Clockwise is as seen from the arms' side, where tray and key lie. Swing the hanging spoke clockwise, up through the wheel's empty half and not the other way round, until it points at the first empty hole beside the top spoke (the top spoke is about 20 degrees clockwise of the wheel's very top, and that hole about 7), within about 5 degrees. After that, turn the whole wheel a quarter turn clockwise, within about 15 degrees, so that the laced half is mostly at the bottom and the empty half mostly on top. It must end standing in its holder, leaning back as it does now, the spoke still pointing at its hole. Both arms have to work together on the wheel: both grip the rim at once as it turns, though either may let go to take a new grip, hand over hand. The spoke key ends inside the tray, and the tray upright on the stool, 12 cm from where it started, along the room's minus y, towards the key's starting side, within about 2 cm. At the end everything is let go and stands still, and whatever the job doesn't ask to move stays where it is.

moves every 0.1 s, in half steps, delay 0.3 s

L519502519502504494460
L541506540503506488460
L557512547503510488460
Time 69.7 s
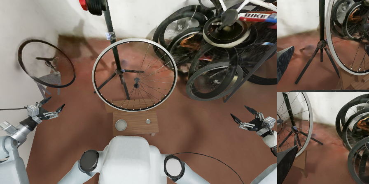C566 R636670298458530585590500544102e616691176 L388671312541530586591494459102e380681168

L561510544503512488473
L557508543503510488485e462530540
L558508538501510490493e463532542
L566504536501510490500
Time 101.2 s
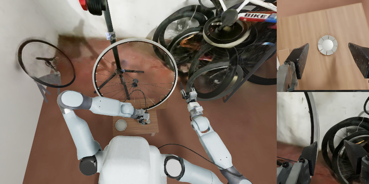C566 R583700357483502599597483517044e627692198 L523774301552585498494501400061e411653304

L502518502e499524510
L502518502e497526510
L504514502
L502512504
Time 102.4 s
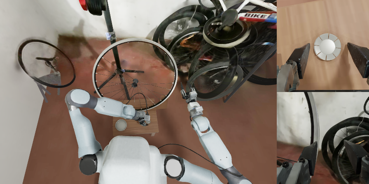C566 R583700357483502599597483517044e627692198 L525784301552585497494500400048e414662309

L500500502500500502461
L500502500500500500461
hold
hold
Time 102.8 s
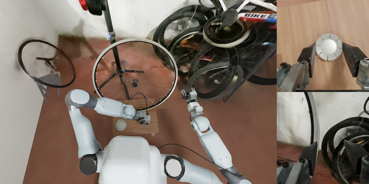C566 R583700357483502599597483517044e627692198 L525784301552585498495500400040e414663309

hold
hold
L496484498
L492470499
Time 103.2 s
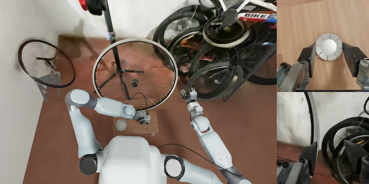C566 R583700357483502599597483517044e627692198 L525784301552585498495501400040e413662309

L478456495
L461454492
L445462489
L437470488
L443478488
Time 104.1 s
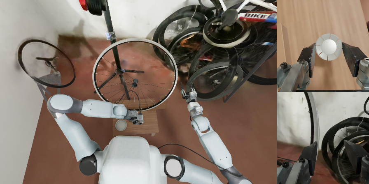C566 R583700357483502599597483517044e627692198 L508773299552586498495501400040e394654295

L433494484
L433496486
L433498486e431522428
L435500488e433528424
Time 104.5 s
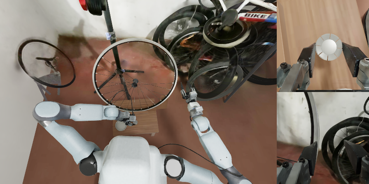C566 R583700357483502599597483517044e627692198 L493772296552586498495501400040e381654283

L443500488
L463498492
L472498494
L472498494
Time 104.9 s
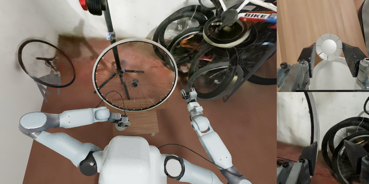C566 R583700357483502599597483517044e627692198 L479772294552586498495500400040e369658270

L474498496
L480498497
L486498497
L490496497
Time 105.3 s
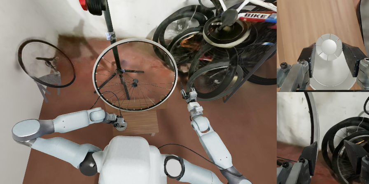C566 R583700357483502599597483517044e627692198 L473773293552586498495500400040e364661261

L492496497
L492498499
L492498499
L490498499
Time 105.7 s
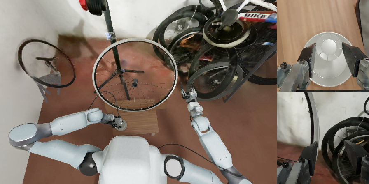C566 R583700357483502599597483517044e627692198 L470773292552586498495500400040e361663257

L492498500
L498496500
L500496502
hold
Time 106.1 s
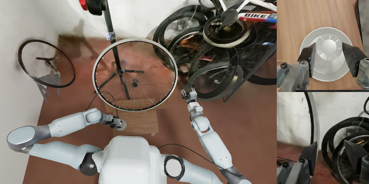C566 R583700357483502599597483517044e627692198 L468773291552586498495500400040e360664254

hold
hold
L500514502
L500528504
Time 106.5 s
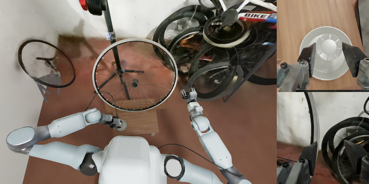C566 R583700357483502599597483517044e627692198 L468772291552585498495500400040e360664254

L498528502
L498522500
L500520502
L500518500
L498514502
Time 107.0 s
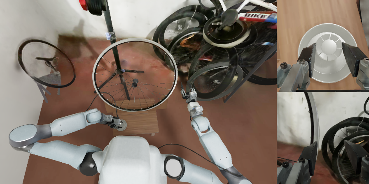C566 R583700357483502599597483517044e627692198 L467777292552585498495501400040e361665257

L500512502
L500508502
L500508500
L500512502
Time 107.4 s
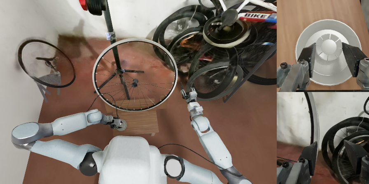C566 R583700357483502599597483517044e627692198 L467780292552585498495500400040e361665259

L500510500
L500504500500500500514
L500500502500500500513
L500500502500500500511
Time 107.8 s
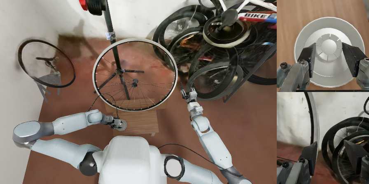C566 R583700357483502599597483517044e627692198 L467782292552585498495500400040e362665260

hold
hold
hold
hold
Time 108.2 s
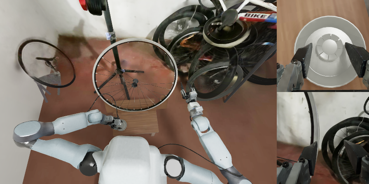C566 R583700357483502599597483517044e627692198 L467782292552585498495500400051e362665261

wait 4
L510498497
L520498497
L536498496
L546498495
L554498497
L560500498
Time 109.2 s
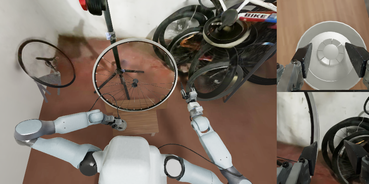C566 R583700357483502599597483517044e627692198 L471782293552585498496500400052e365664266

L564500498
L564500500
L560500502e542512560
L552500505e537514550
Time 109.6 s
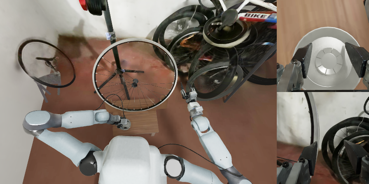C566 R583700357483502599597483517044e627692198 L483782293552585498496500400051e372663278

L542500503
L532502504
L526502502
L522500503
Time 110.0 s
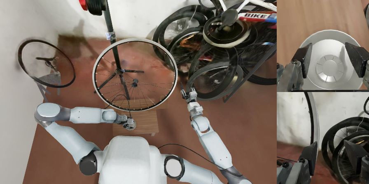C566 R583700357483502599597483517044e627692198 L494782294552585498495500400052e380664288

L518500501
L514500501
L510500501
L510500501
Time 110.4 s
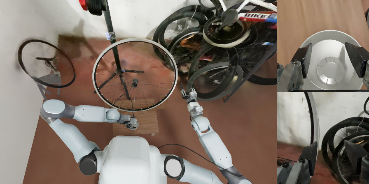C566 R583700357483502599597483517044e627692198 L499782294552585498495500400052e384664293

L510502501e519490511
L512502501e521490513
L506502504
L502500504
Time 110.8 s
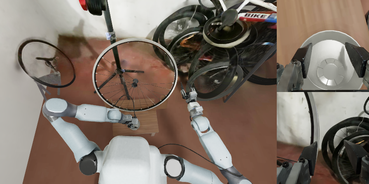C566 R583700357483502599597483517044e627692198 L502782294552585498495500400052e387664295

hold
hold
hold
L492488502
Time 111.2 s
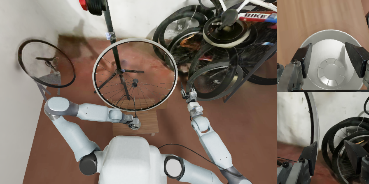C566 R583700357483502599597483517044e627692198 L503782294552585498495500400052e388663295

L484478503
L472458502500500500510
L464444500500502500510
L454432505502500500515
L448426505502500500511
L448432503502500500507
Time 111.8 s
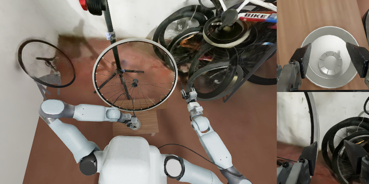C566 R583700357483502599597483517044e627692198 L498774295552585497495500400059e382660287

L450440507e459478416
L462458502e476478439
L474472504
L488488499
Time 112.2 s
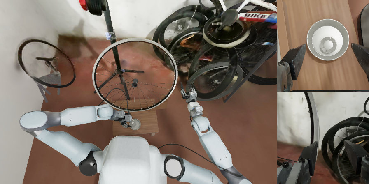C566 R583700357483502599597483517044e627692198 L487760295552585497495500400070e372655272

L496496498
hold
hold
hold
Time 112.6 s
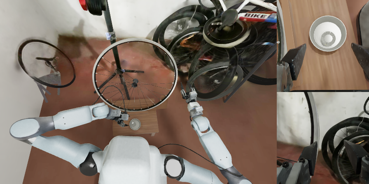C566 R583700357483502599597483517044e627692198 L484757296552585498495501400070e369653265

hold
hold
hold
hold
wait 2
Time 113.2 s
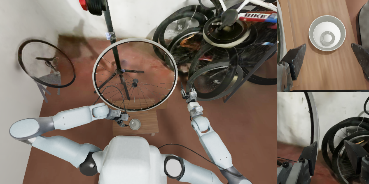C566 R583700357483502599597483517044e627692198 L484757296552585498495501400070e369653265

hold
hold
hold
hold
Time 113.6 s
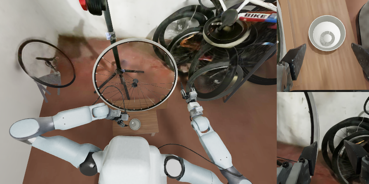C566 R583700357483502599597483517044e627692198 L484757296552585498495501400070e369653265

hold
hold
hold
hold
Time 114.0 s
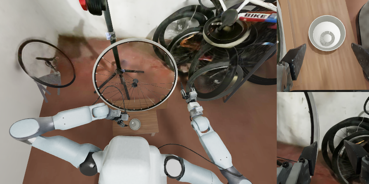C566 R583700357483502599597483517044e627692198 L484757296552585498495501400070e369653265

done
